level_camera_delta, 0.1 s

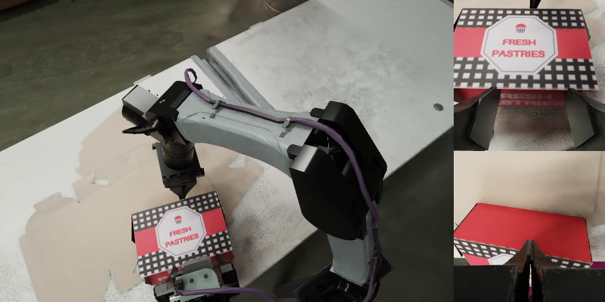R -98 594 209, -16 99 -6, 94 17 28, 0. L -58 594 65, -26 30 92, 96 -2 28, 78. Camera 685, 0 89 46, 100 0 0

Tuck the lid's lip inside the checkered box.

R500507500498500500500 L500480500502499503500
